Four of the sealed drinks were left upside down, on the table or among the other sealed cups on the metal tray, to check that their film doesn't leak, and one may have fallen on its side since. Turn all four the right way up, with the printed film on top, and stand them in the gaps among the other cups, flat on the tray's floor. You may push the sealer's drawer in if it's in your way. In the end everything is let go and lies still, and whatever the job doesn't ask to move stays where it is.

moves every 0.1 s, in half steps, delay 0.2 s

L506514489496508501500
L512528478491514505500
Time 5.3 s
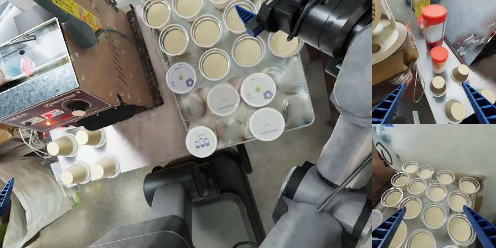C602 R518617310447559561576502564101e547598207 L342617198508559580600498492101e386591106

L521550459483526507500e481456468
L528566444476534508500e472442461
L532584428468540509500
L537590423468544511500
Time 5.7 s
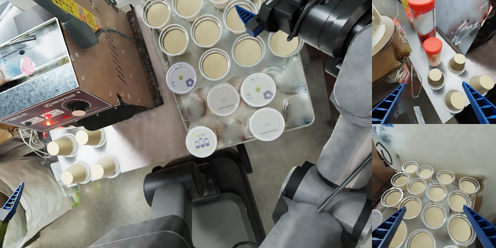C602 R518617310447559561576502564101e547598207 L345624192516566574597503477101e384587104

L533582434472540510500e468454485
L531574444474534508500e464448486
L529566462481524505500
L525560482488514502500
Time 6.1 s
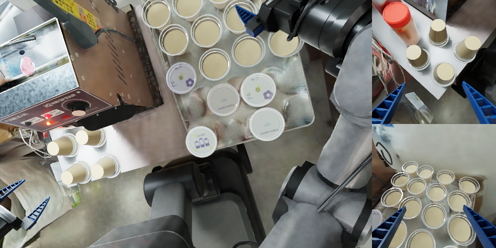C602 R518617310447559561576502564101e547598207 L351641179528581552586503449101e378579100

L516544499494506501500e481488503
L513530508e480482501
L508516499
L503506496
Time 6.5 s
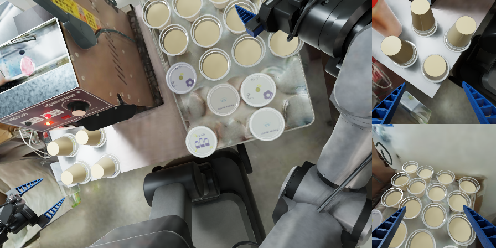C602 R518617310447559561576502564101e547598207 L355652177531585543581501441101e375576100

hold
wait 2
L505516505
L510530512
L518548525
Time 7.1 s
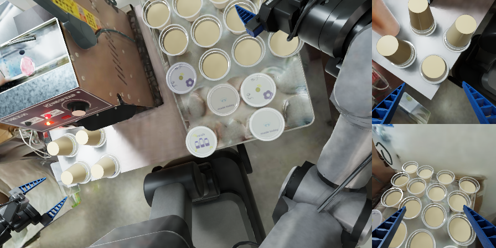C602 R518617310447559561576502564101e547598207 L356653177531585542581500441101e374575100

L521558530
L523554530
L520548528
L515536523
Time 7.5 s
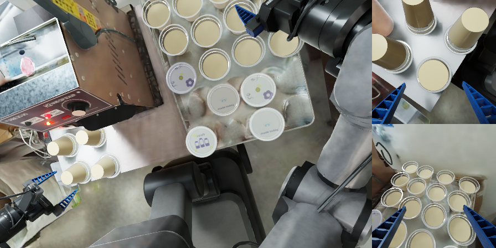C602 R518617310447559561576502564101e547598207 L359663181531585542581500441101e374581103

L514526516
L507512509
L503504505
hold
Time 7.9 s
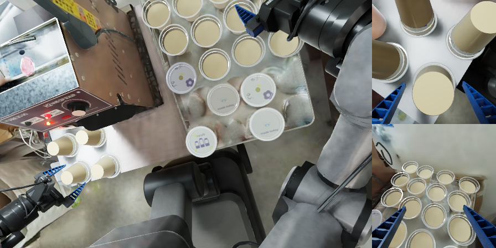C602 R518617310447559561576502564101e547598207 L362670184531585542580500441101e375585106

hold
L500500502500500498460
L500500502500500498460
L502500502500500500460
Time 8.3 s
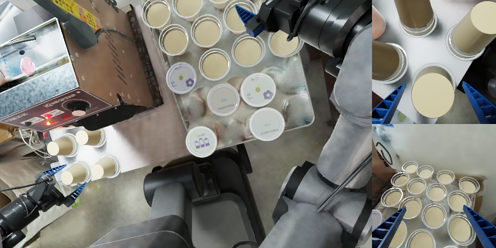C602 R518617310447559561576502564101e547598207 L362670185531585542581500441094e375585107

L502500500500500500460
L500500500502500500460
L500500500502500500460
hold
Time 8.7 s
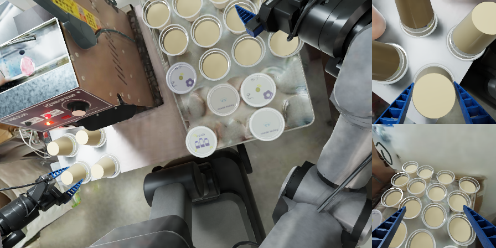C602 R518617310447559561576502564101e547598207 L362670185531585543580500441070e375585107

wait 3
R496500489497500506500 L500480500
R492500476494498511500 L500460500
R488502460489496516500e527488470 L505428505
R486500451487496520500e535484461 L510410504
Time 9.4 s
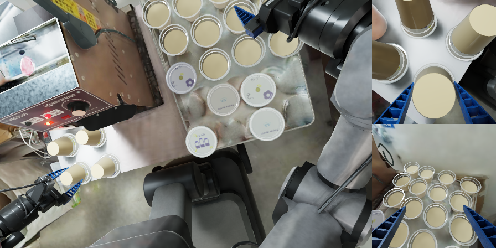C602 R517617308445558560576505565101e548598205 L362668185531585543581500441070e375584106

R485506433484496526500 L538400514498506498490
R478504421480494533500 L567400521497508495490
R477504415478494537500e519494444 L596418530496518485490
R478502413477494539500e522488439 L610438532494526475490e431474535
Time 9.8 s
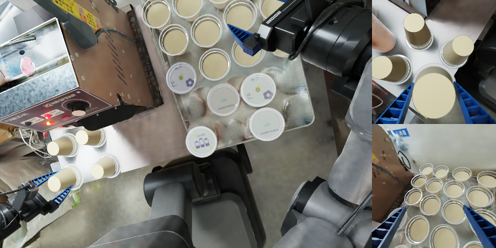C602 R514616299435554553572522566101e551597200 L366653186532585542581498441070e373578102

R479510405474494536500 L619450540497528467490e424484552
R475508407473494538500 L624460537498528461490
R474502409475494539500 L625462541503522456490
R474502409475494539500e504490438 L620462544505518454490e478538559
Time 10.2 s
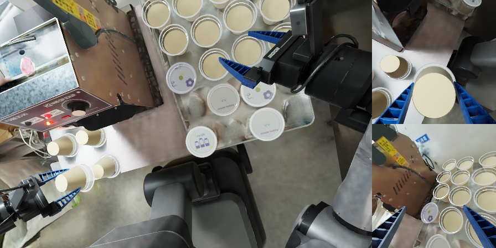C602 R507616278417538540555555563101e553596187 L391637193556577531568480429070e362575109

R474502409475494540500e508482437 L622460546508510453490e496544550
R477510405473494538500 L618460548510504453490
R473506406475494539500 L619458552509496447490
R472502410475494540500 L618456556507490444490
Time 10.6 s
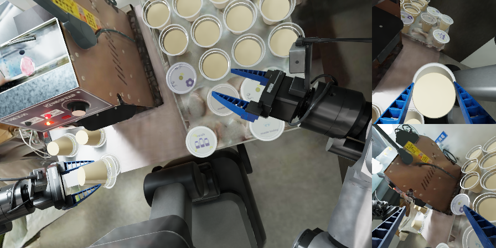C602 R502614262407520531535575556101e552596177 L413631201578556527553464423070e358582119

R472502414477494539500e495486455 L616456558505484442490
R471502418478494537500e503480456 L614454557504480440490
R472508422479494527500 L603458553498478441490
R471502430484496522500 L595462548493478442490
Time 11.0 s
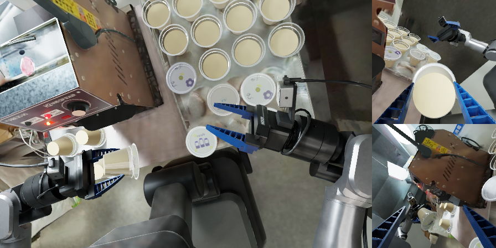C602 R495614242403494525505591542101e548596166 L440621214591515538540448425070e375599125

R469500444490498514500e502480466 L580468542492478448490
R467500452494498509500e507478471 L569470536491480454490
R470500463495496503500 L554476531490484464490
R470500473 L545480524491488470490e536504506
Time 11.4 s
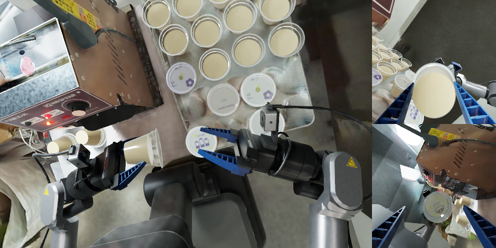C602 R489614229404482524491594533101e547593159 L458614224583482553529432433070e396607126

R474500486 L532484517494492477490e509502506
R479500491e518484499 L527490508495496483490
R488500496e524482504 L513490504499498492490
R495502493 L506494501e496500501
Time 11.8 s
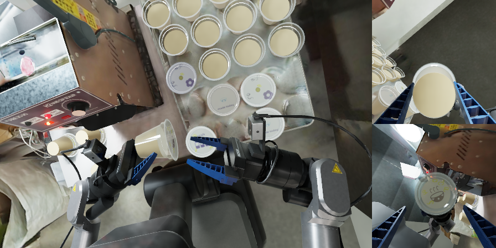C602 R483614225404482523490594532101e546591155 L466611229573471562520423440070e404608126

L502496500
L502496498
L502494498
L502494498
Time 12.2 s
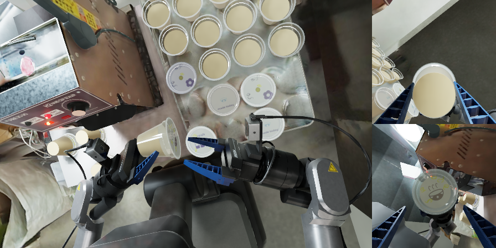C602 R482614224404482522490594532101e549589156 L467611230572469563519422440070e405609127

L502494498
hold
hold
hold
